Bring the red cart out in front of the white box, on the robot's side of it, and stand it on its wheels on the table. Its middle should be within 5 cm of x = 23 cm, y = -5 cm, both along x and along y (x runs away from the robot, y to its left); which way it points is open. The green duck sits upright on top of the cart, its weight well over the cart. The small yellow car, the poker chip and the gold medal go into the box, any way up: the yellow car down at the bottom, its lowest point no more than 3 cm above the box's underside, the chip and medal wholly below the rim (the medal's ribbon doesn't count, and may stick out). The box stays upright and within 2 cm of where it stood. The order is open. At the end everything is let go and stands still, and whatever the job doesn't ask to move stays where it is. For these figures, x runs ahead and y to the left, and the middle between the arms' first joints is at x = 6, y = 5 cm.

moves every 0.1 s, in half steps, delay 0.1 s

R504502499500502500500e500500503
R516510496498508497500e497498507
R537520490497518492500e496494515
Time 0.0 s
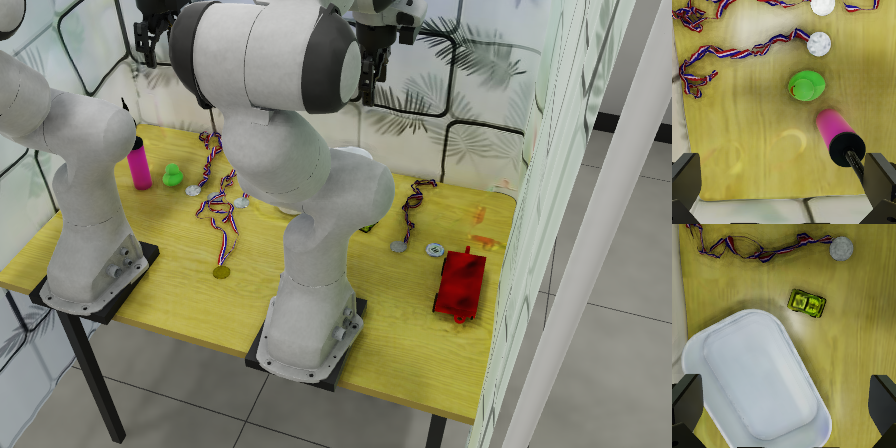C543 R521678537502600500470500405085e481595424 L410680573497600498467498405085e374594462

R563536482493532487500e494490526
R588554471492544481500e494484539
R604572463486552478500e496478552
R615584454485558476500e498474566
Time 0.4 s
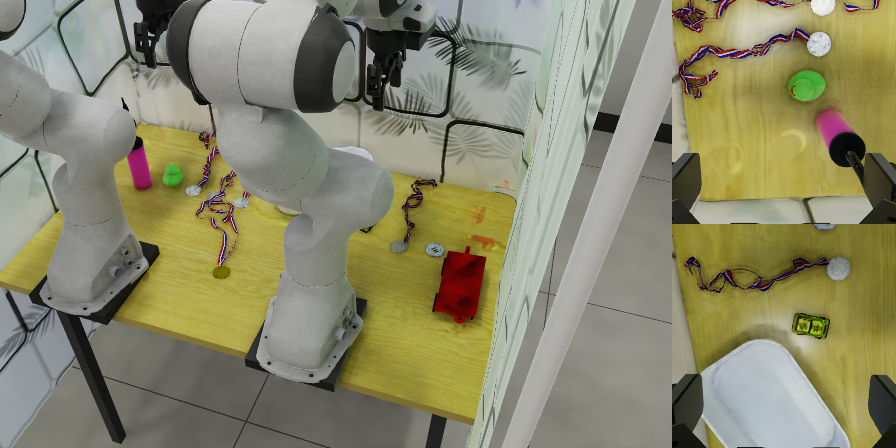C543 R529681535508600498456502410085e479595426 L410680573497600498467498405085e374594462

R621592445486564473500e503472576
R623598434487566472500e510470582
R619602422486568471500e513472584
R612604412489568471500e522474585
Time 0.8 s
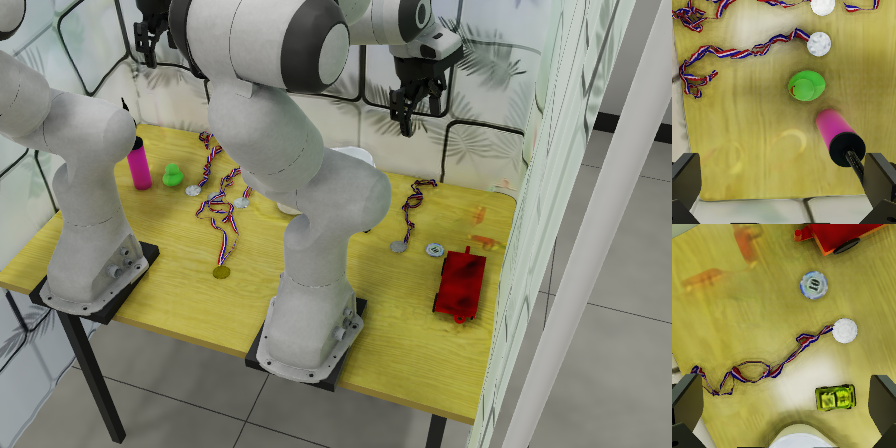C543 R547692526520597488430506429085e479592434 L410680573497600498467498405085e374594462

R602606405490568473500e527476586
R588608400493566473500e535478583
R571610397495564476500e541480581
R554612397499562478500e549484578
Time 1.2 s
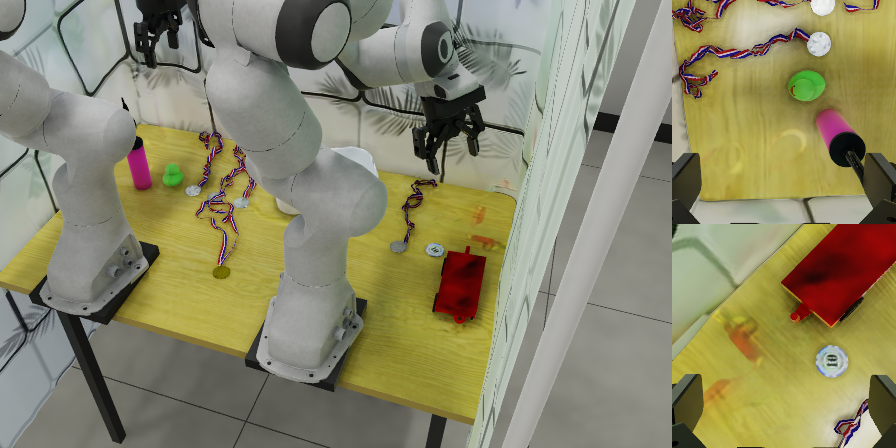C543 R563705512528593476411516457085e481589444 L410680573497600498467498405085e374594462

R536610400502558482500e554486572
R520608404504554485500e559490566
R505604410505550489500e562492559
R490598418507546493500e562494552
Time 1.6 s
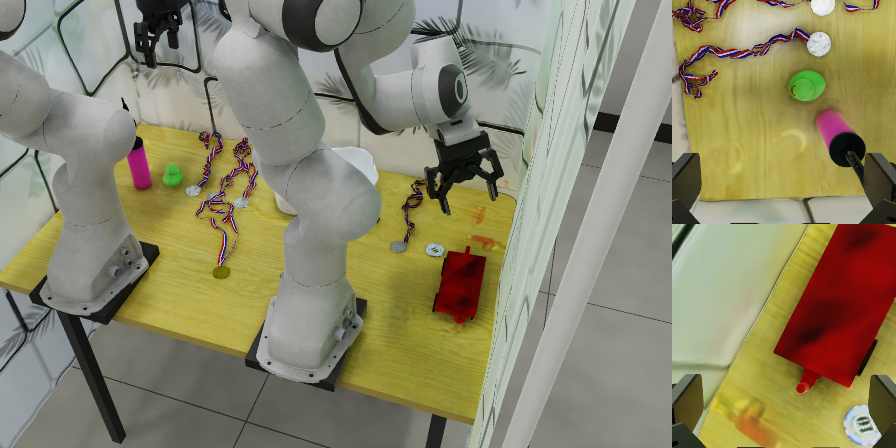C543 R569719496530590469405526485085e486587453 L410680573497600498467498405085e374594462

R479592426506542495500e561498544
R472584437508538497500e560498538
R467574447509534499500e557500531
R467564457507528500500e550502525
